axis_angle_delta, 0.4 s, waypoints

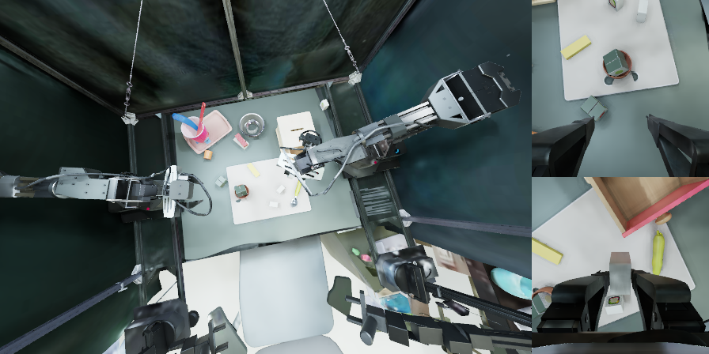R -38 -120 145, 4 5 -100, -53 -84 -7, 21. L -43 224 185, -8 -50 -86, -98 17 0, 53. Camera -122 3 715, 16 -3 -99, -20 -98 0

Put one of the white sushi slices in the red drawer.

right position: 5.4 -4.5 2.9; rotation: 0.34 -0.09 0.93 29.6; gripper: 0.6
left position: 0.0 0.0 0.0; gripper: 5.3
